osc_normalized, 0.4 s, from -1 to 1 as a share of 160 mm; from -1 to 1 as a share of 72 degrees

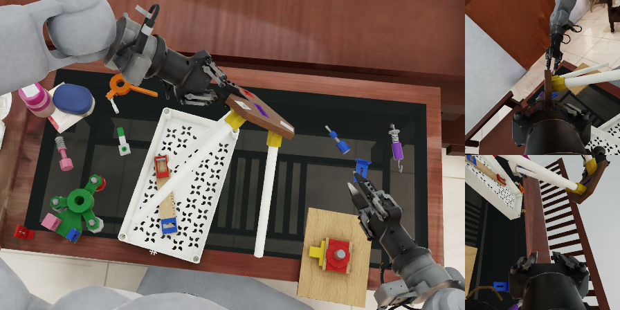R 434 -115 226, 60 72 -33, 43 6 90, 34. L 438 128 367, 20 -77 -60, -83 20 -53, 12. Camera 120 -5 1193, 26 12 -96, 43 -90 0

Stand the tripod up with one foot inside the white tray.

[0.301, -0.305, -0.206, 0.071, 0.362, -0.171, 0.24, 0.085, 0.043, 0.042, -0.071, -0.250, -0.002, 1.00]
